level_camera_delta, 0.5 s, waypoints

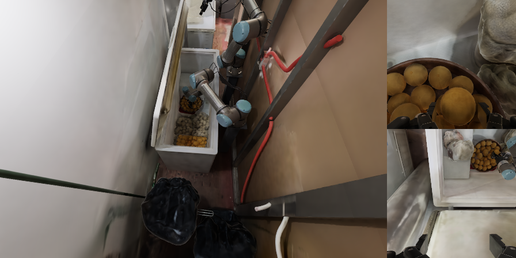R 61 793 1548, -49 87 5, -8 1 -100, 88. L -5 1672 1177, 28 96 -3, -34 7 -94, 62. Camera 1851, 0 89 45, 100 0 0

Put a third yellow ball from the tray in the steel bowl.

L491386444502509503507
